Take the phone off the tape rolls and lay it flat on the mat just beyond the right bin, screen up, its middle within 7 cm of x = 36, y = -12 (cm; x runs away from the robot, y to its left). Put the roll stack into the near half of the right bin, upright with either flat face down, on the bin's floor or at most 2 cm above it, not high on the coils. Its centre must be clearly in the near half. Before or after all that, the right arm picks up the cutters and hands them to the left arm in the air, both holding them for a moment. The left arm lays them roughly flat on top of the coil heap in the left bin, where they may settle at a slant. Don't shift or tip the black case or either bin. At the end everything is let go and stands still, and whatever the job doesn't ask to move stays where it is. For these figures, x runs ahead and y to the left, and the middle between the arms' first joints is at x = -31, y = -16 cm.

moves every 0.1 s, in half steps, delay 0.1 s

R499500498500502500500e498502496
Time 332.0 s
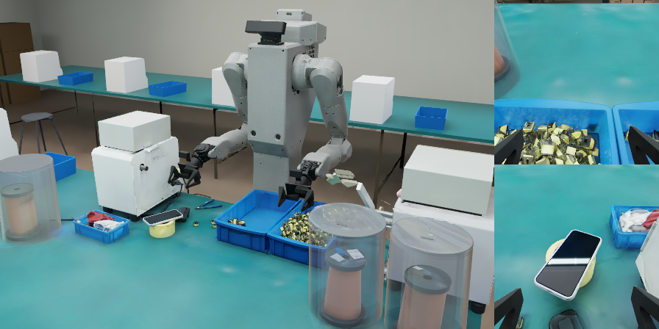C520 R423690705456538419412499547089e503677842 L537687642460535416410502544089e602678787

R492502493501506497500e496506488
R487506484501514493500e492512477
R483508473502520490500e489518461
R486512464503522489500e486522451
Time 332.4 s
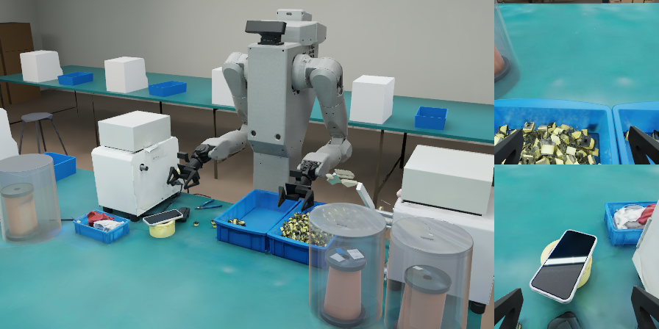C520 R422691704452539421415501552089e503677840 L537687642460535416410502544089e602678787

R485514463505524488500e482522444
R489516461507524487500e482522439
R494516458510524488500e479522434
R498514458511522487500e478520432
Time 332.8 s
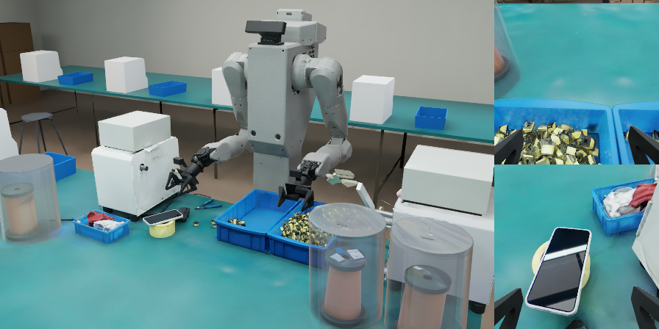C520 R419696697442548434428506569089e500682829 L537687642460535416410502544089e602678787

R506512459514518488500e479518434
R504506464514516493500e480514436
R508502467514514493500e482512444
R509502473512510494500e484508452
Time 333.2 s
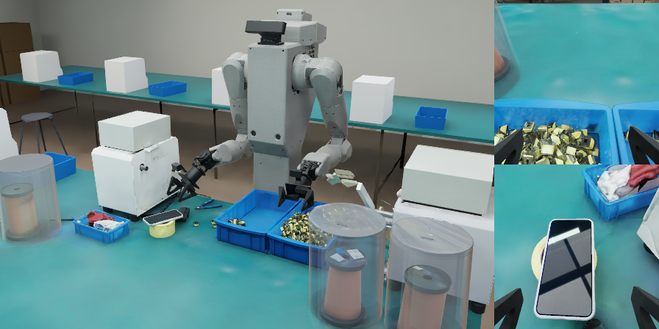C520 R421699690438559449439504579089e496685817 L537687642460535416410502544089e602678787

R505498479510506497500e488506464
R501496488506504499500e493504479
R500498496e495502491
hold
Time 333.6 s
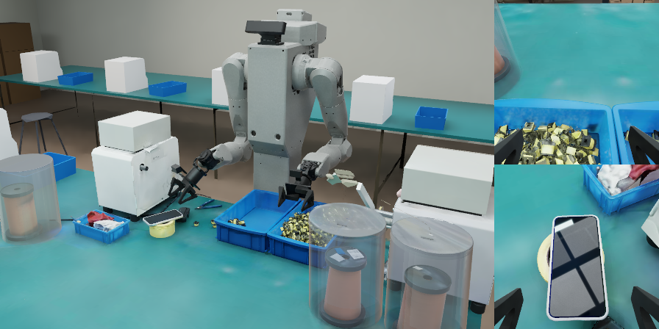C520 R422699686437563455443502582089e494686810 L537687642460535416410502544089e602678787

hold
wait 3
R480518492
R461536482504500498500
R454546477505500497500e489504461
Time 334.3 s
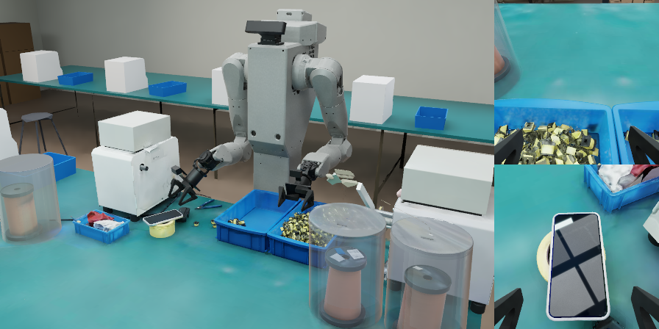C520 R422702686438565456443501582089e494686809 L537687642460535416410502544089e602678787

R454532477503500496500e494504458
R471526479
R491516482
R489516488501500497500
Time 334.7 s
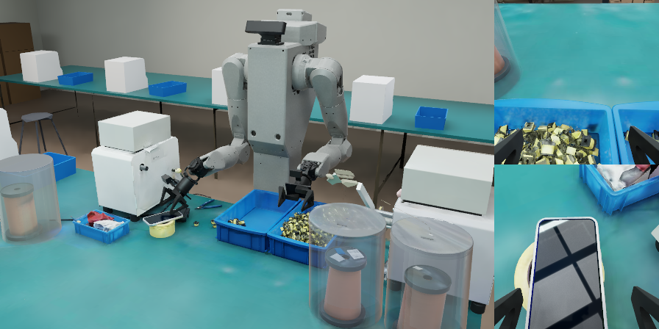C520 R413709683439567458443500582089e491687803 L537687642460535416410502544089e602678787

R486516489
R486516487501500497500
R486512491
R487508493
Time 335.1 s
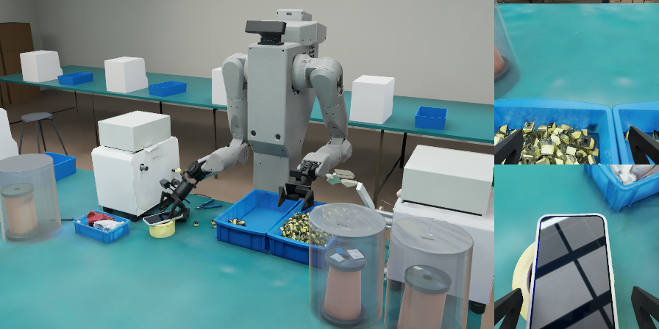C520 R412713680440569458443500582089e490687801 L537687642460535416410502544089e602678787

R490508494e502500487
R488510495502500499500e502500486
R488510495
R494506492
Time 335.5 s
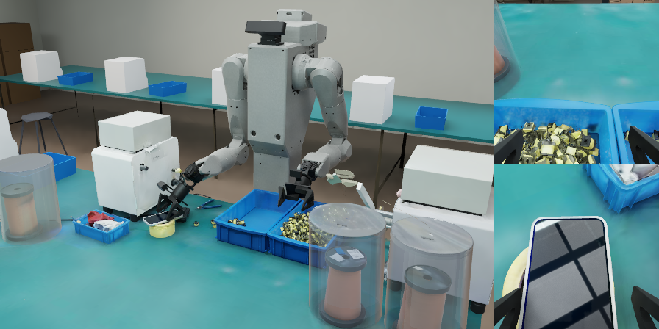C520 R410715680441569458442500582089e489687800 L537687642460535416410502544089e602678787

R497502495
hold
hold
hold
R497498499500500500460
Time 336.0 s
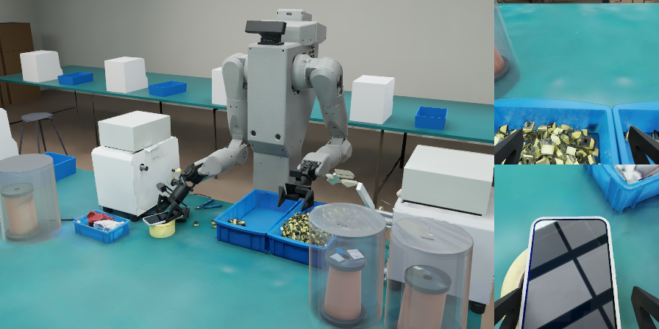C520 R410716679441569459442500582089e489687799 L537687642460535416410502544089e602678787

R499498498500500500460
R498500501500502500460
R498500501500502500460
R499500503500500500460
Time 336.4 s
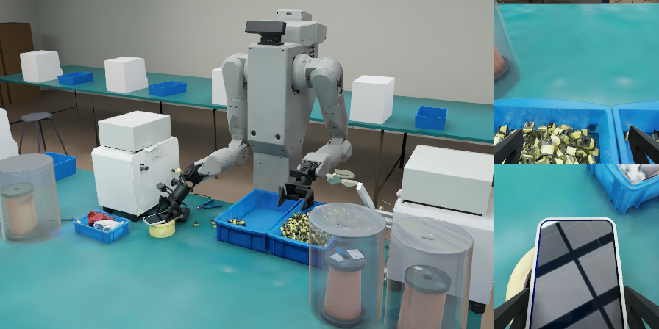C520 R410716678442569458442501581075e489687798 L537687642460535416410502544089e602678787

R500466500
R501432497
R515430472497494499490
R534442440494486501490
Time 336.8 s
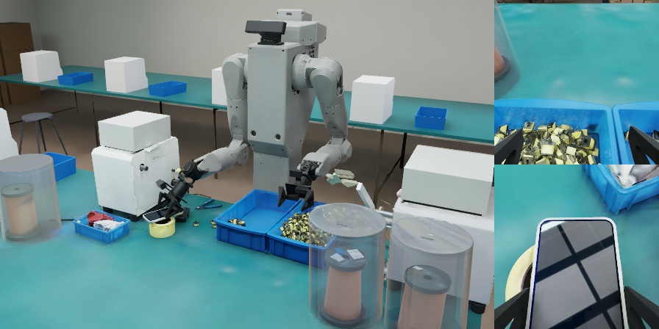C520 R410713680442571460442498581075e489687798 L537687642460535416410502544089e602678787

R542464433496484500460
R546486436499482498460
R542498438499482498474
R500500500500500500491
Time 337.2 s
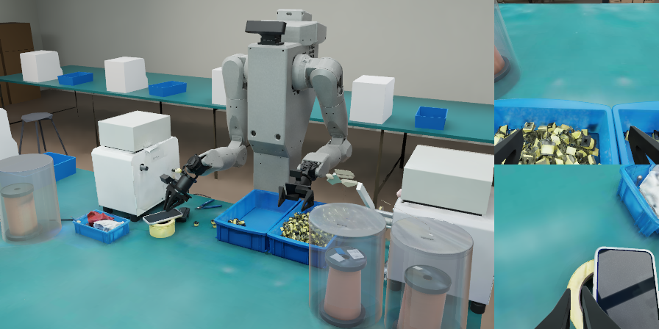C520 R417703667446569452434501575005e488687791 L537687642460535416410502544089e602678787

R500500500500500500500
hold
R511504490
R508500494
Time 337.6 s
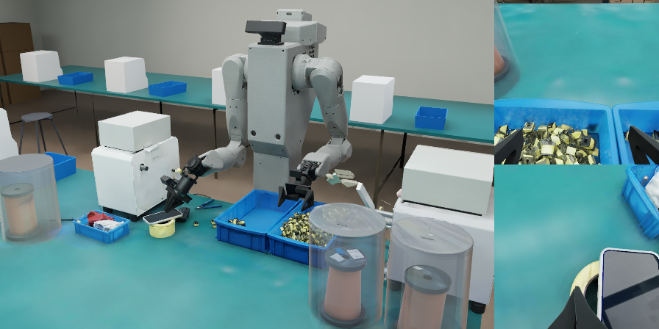C520 R417703666446569452433500575000e487687791 L537687642460535416410502544089e602678787

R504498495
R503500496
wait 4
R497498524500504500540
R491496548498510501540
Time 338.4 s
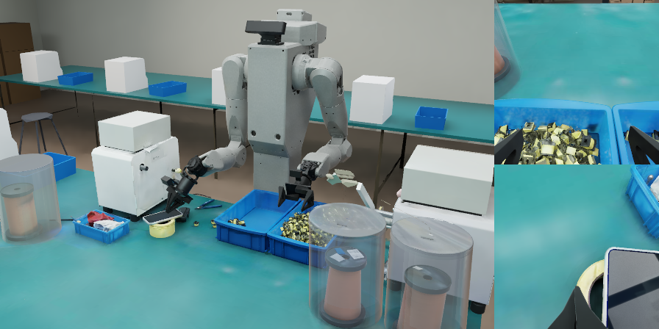C520 R418703665447569451433500574005e488687791 L537687642460535416410502544089e602678787

R489494562498512501540
R488506565502512499540
R494504544502508499540
R493510531500506500532
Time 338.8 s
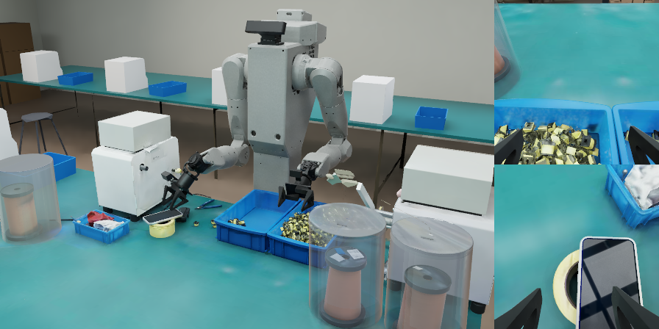C520 R417702674444569453437501578057e491687796 L537687642460535416410502544089e602678787

R491516525500506500516
R488518524500506500505
R487516523
R492512515
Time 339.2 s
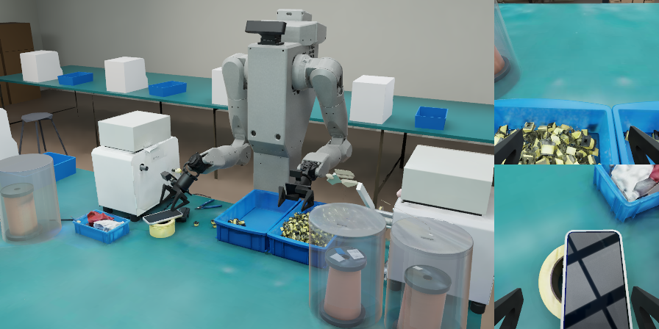C520 R415704679442569456440502580089e492687799 L537687642460535416410502544089e602678787

R495512507
R492512502502502499500
R491516500
R491518500
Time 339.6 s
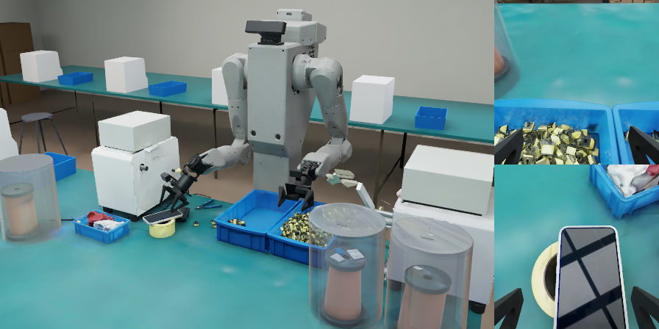C520 R414706680442569457441502581089e493687800 L537687642460535416410502544089e602678787

R492514502
R494506501
R495502503
R495500503
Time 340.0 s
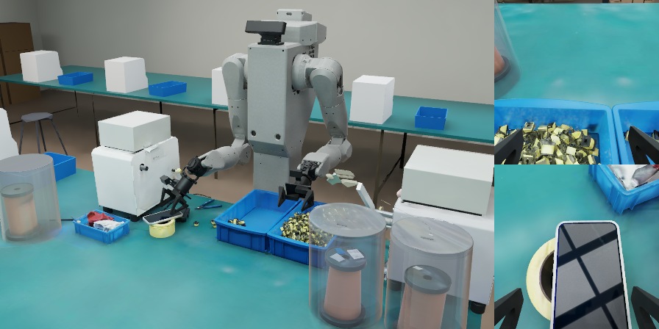C520 R414708680443570457441501581089e492687800 L537687642460535416410502544089e602678787

R495500503
R495500503
R495500503
R495500503
R496500502
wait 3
R489510501502502499500
R480518501
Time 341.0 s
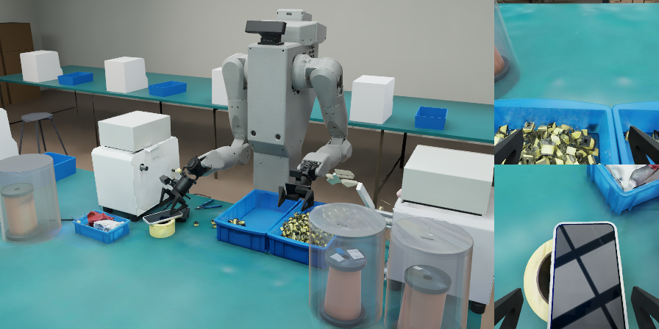C520 R413709680442570457442501581089e492687800 L537687642460535416410502544089e602678787

R480516501
R487514500501502502500
R492516497
R496516497
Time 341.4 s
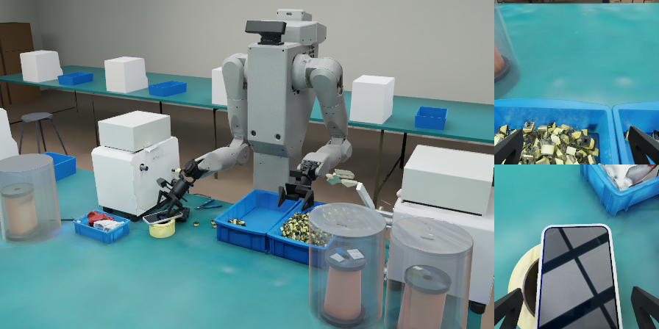C520 R410711681441570459443501582089e490687799 L537687642460535416410502544089e602678787

R495514498
R495508498
R496510497
R498512496
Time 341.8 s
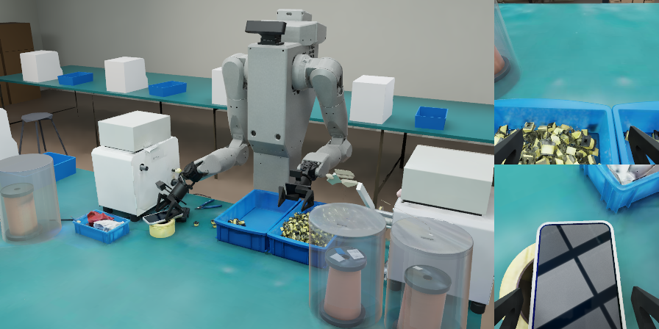C520 R409715680441570459443501582089e489687799 L537687642460535416410502544089e602678787

R497510499
R498504501
hold
hold
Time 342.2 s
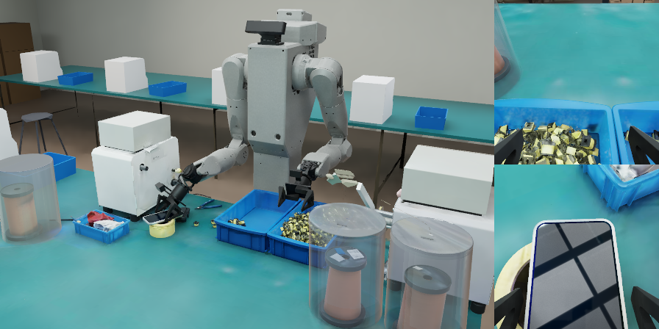C520 R409716680441570459443500582089e489687799 L537687642460535416410502544089e602678787

hold
R500500500500500500460
R500500500500500500460
R500500500500500500460
R500500500500500500460
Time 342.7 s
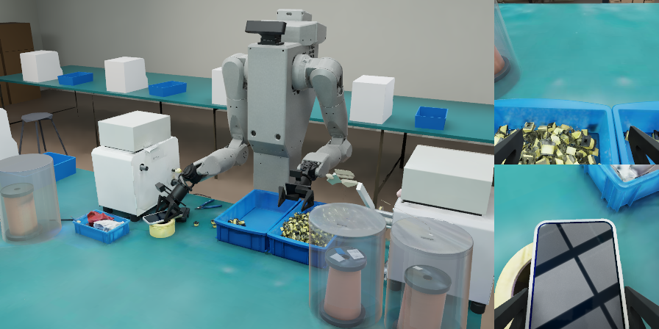C520 R409716680441570459443501582076e489687799 L537687642460535416410502544089e602678787

R500500500500500500460
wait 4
R500492500
R500484500
R503460496
R503436494
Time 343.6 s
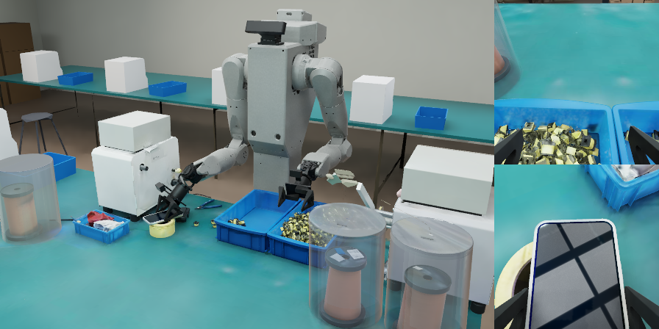C520 R409716680442571459442500582076e489687798 L537687642460535416410502544089e602678787

R516436467496494502490
R533452442496486500490
R540466434497484499490
R542480433497482499490
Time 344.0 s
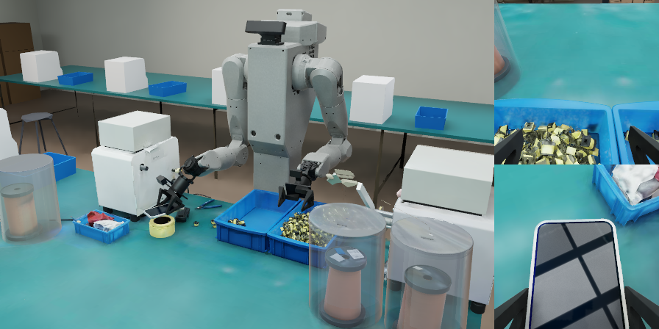C520 R413706674444570456438500579076e489687795 L537687642460535416410502544089e602678787

R538488435498484501490
R538494435498484501490
R523494457500490500490e475498482
R522492455498488501490e470498482
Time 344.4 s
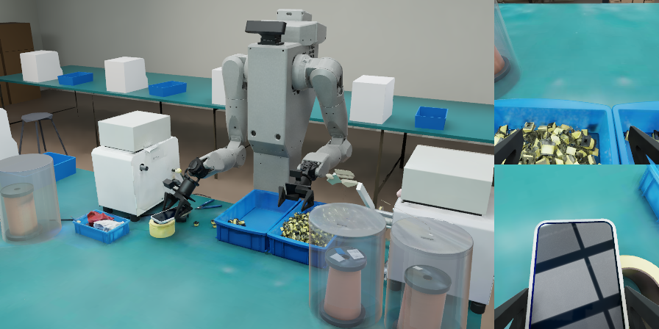C520 R422706662450571450430501571076e486687789 L537687642460535416410502544089e602678787

R527492448499486503490
R533494438499484503490
R525490453498490501490
R529490451498488501490
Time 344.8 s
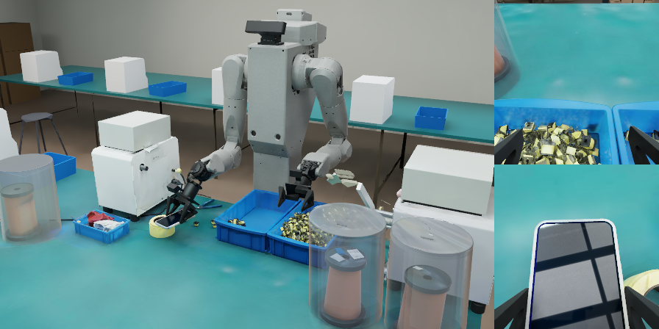C520 R428706653455571445423500564076e481686785 L537687642460535416410502544089e602678787

R532492445498486501490e466494470
R536492434498484501490e458490463
R523488452498488501490
R516486453497490504490
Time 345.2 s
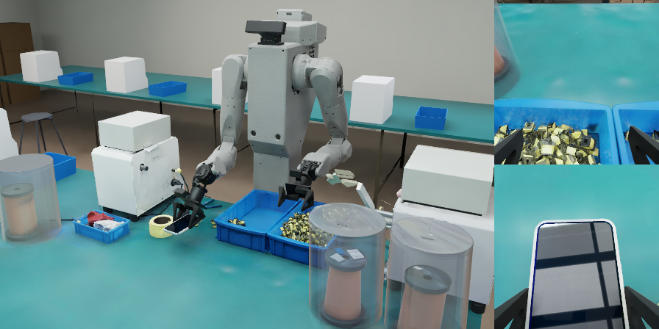C520 R436707643461571441417501555076e477685780 L537687642460535416410502544089e602678787

R528490445498488501490
R542492433498484501490
R531492450497488499490e468488469
R528486449497488499490e463486467
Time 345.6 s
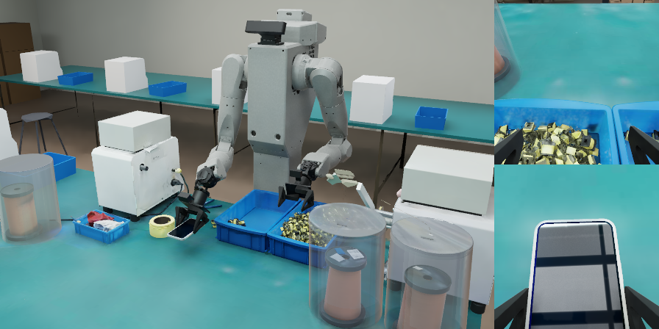C520 R442707633466571438412500548076e473683773 L537687642460535416410502544089e602678787

R527488443498486501490
R523490436497486504490
R518488452496490502490
R523500454498490501490e469482466
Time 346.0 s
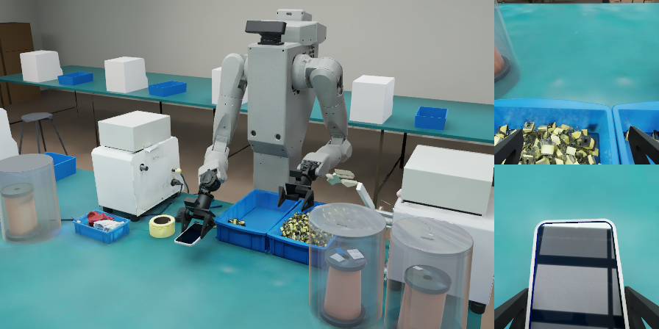C520 R448707623472571435408500539076e468680766 L537687642460535416410502544089e602678787

R531518448498488501490e466478461
R534528440498486501490
R508514464498494501490
R498520479
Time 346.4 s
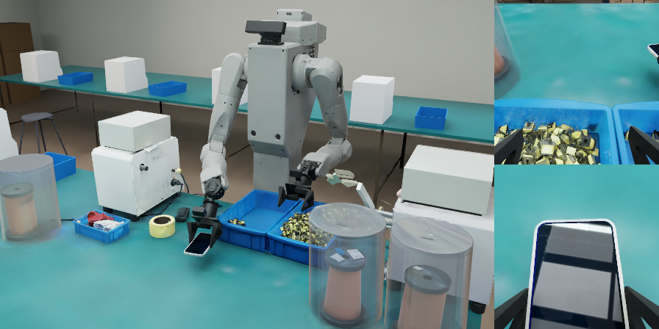C520 R456713615479571433405501531076e464677760 L537687642460535416410502544089e602678787

R504532482
R506544486498498501490e487492489
R512536492e485492492
R503520492
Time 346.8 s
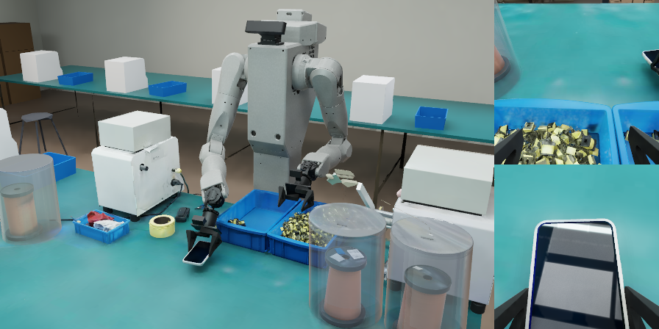C520 R456721613478571433405500530076e463676758 L537687642460535416410502544089e602678787

R486508491
R493508490
R499508494
R499508494
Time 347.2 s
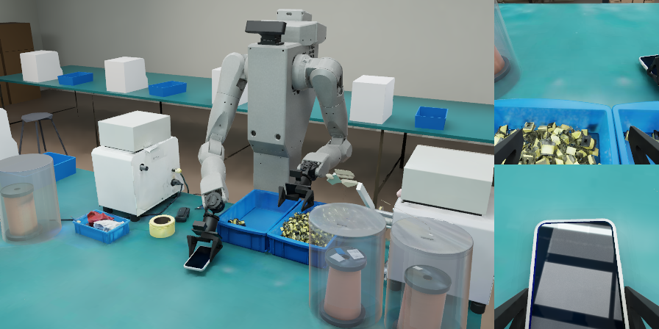C520 R455725612478570432405500531076e462676757 L537687642460535416410502544089e602678787

R501502493
R503504494
R503504494
R503502494
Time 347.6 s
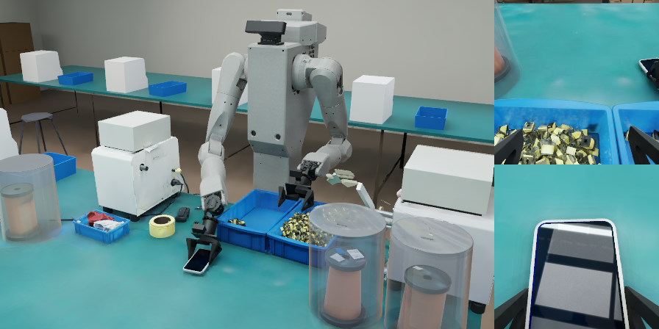C520 R455728613478570433405500531076e462676757 L537687642460535416410502544089e602678787

R505496493
R504492491
R504492491
R505492493
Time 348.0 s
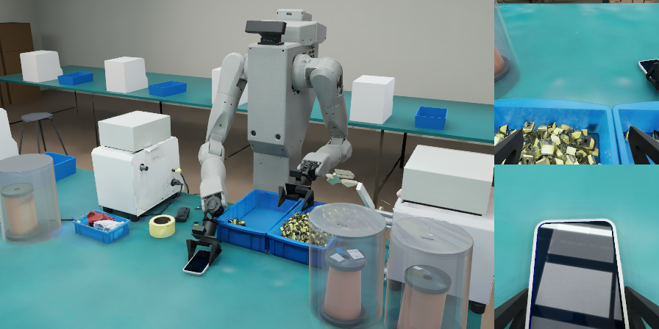C520 R455729613478570433405500531076e462676757 L537687642460535416410502544089e602678787

R505492493
R503492494
R503492494
R503494496
R501496497
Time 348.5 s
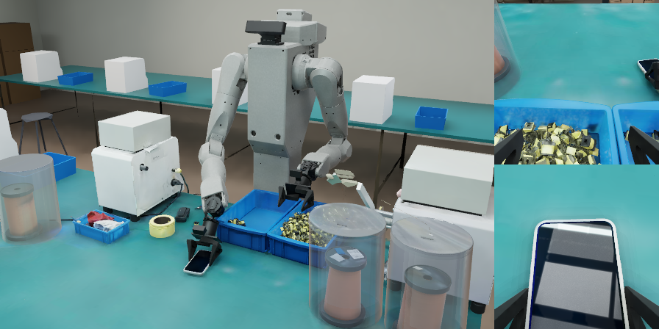C520 R455729612478570432405500531076e462676756 L537687642460535416410502544089e602678787

hold
hold
R500498500500500500515
R500500500500498500515
R500500500500498500514
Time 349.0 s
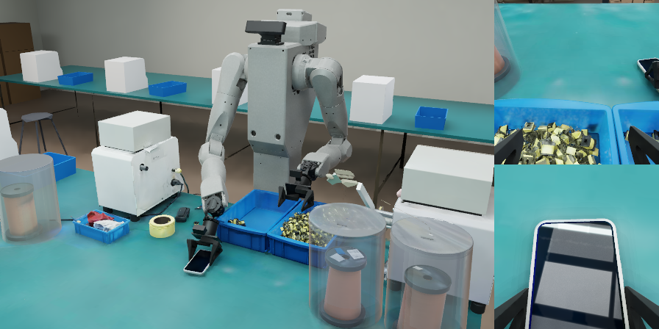C520 R456728612478570432405500531081e462675756 L537687642460535416410502544089e602678787

R497504504
R499510507
R501510506
R500506504
R499474503
R498442501498500501500
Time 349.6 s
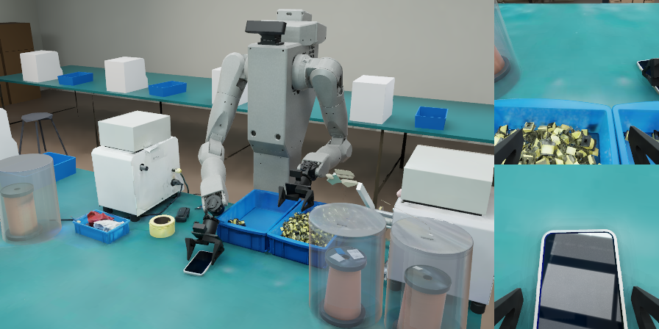C520 R456727611479569431405501530089e462675756 L537687642460535416410502544089e602678787

R501440497494500501500
R499442503494502501500
R497438511 Le515500494
R497430515496502500500 Le517500493
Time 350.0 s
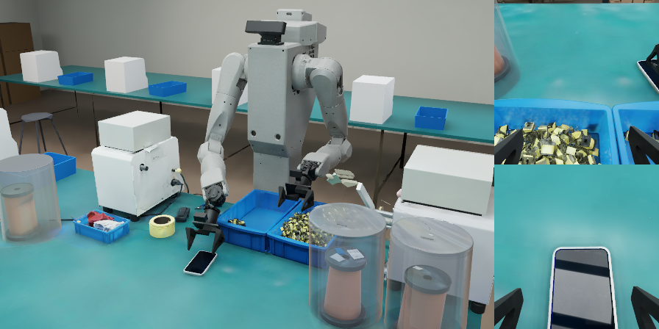C520 R456714611478567429405500530089e461676758 L537687642460535415410502543089e603678787

R498452510
R496464527497504499500
R494464548500506500500e483510541
R493456560498508501500e480514553
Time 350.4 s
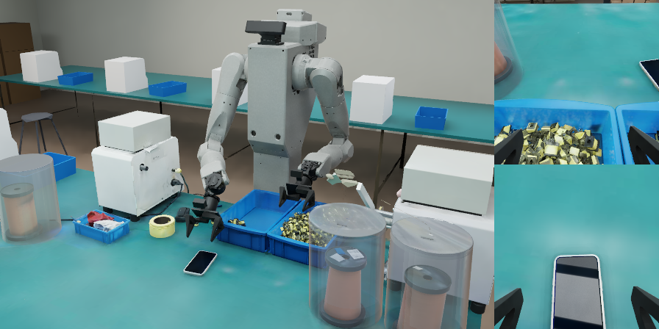C520 R456703614476565428405501532089e460677761 L538687641460535415410502543089e604678786

R491472539
R492488545498506501500 L479502499502508499500
R494496562500508500500 L459502499502514499500
R497498581500508500500 L448502495502518499500
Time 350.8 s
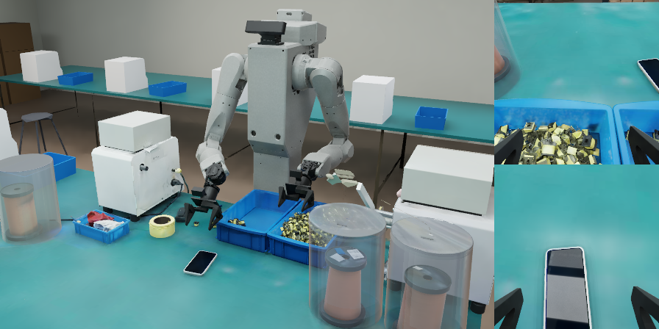C520 R453696623472563428407501537089e458679769 L536688642458536417411502546089e605678785

R496508558 L469496492499512498500
R494508557502506499500 L462498493501516497500
R491504565500510500500 L445502495503522496500
R490494575498512501500 L433504492503524496500
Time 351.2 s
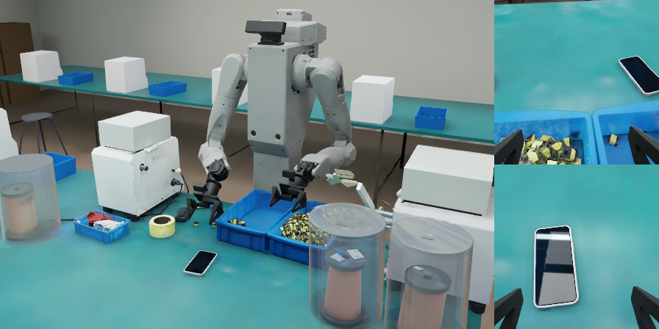C520 R453697636469564430409501542089e460682780 L527688641449538423417502556089e606680779

R497508556500506500500 L458494488499516498500
R497512556502506499500 L459496490501516497500
R491506565500510500500e538512559 L445502495504520498500
R492496576498512501500e548514570 L434506494504524498500
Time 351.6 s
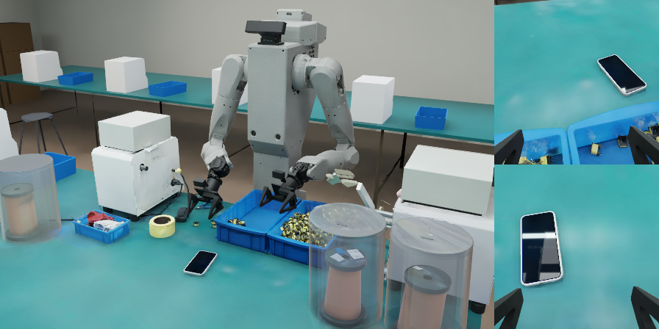C520 R451697647464563431412501547089e462684790 L517688640440540431425502566089e607682769

R498508557502508499500 L456494489499516498500
R512514554503504496500 L459496490500516496500
R500508565501506497500 L444504497503522496500
R492496576498510501500e552504570 L433508497503524496500
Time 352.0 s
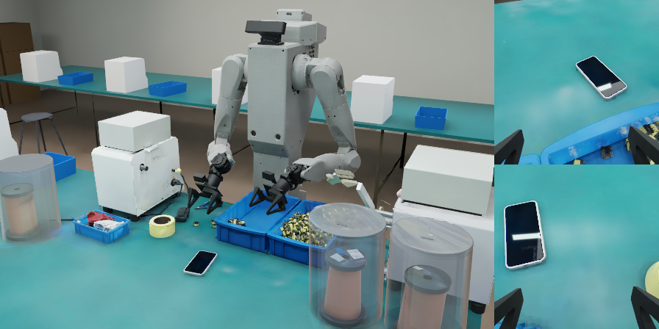C520 R450697659460563434415501552089e469686801 L506689640431542440435502576089e607684759

R489504557501508502500e555504550 L459496490499514498500
R501514558503508496500 L458498493501514497500
R514510562500506496500 L441508504502520495500
R498498575499510498500 L427510502503526494500
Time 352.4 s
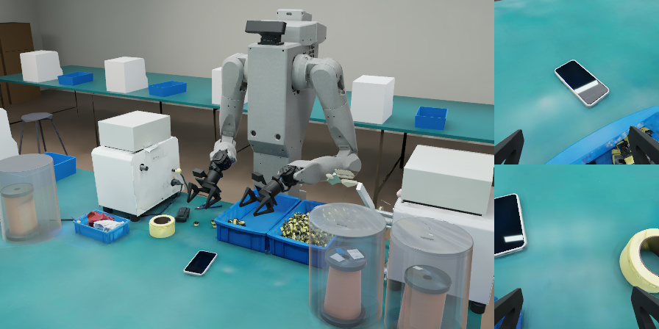C520 R448697671456563436418501557089e476686812 L495690641425544450445501584089e606684749

R492506558501508502500e553494549 L453496493501516497500
R494508557503508501500e563494548 L457498491498512496500
R505508565501508497500 L448510500500516496500
R509506574500508496500 L431516506503522492500
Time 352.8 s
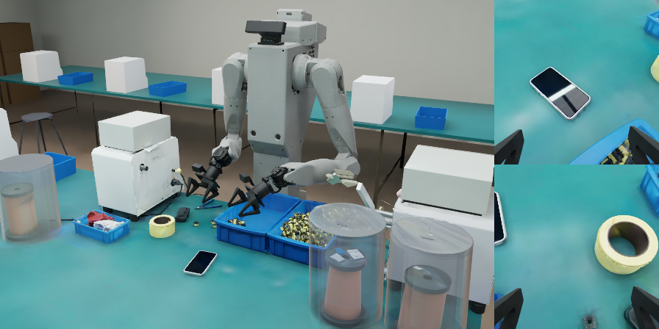C520 R444697681450561439422499563089e483685820 L485690641421545460455501589089e603685740

R498508557502506499500e549486547 L452500498500514496500
R495510556502506499500e559484544 L456496494498512496500
R506512564502508495500 L446510505500514496500
R514512574502508495500 L434516507501518493500
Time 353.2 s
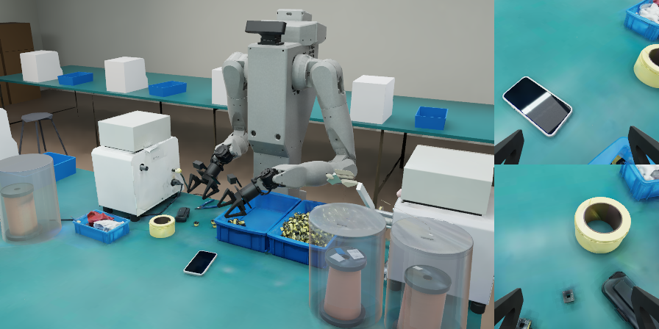C520 R444698695447562442426500567089e492682832 L472693644418549472468501595089e598684730

R507514557504506498500 L452504507500512496500e478494457
R504518556504504498500e544476542 L455500501500510496500
R507516562503504496500e553472547 L446508512502514495500
R510518576503506494500 L435514514501516493500
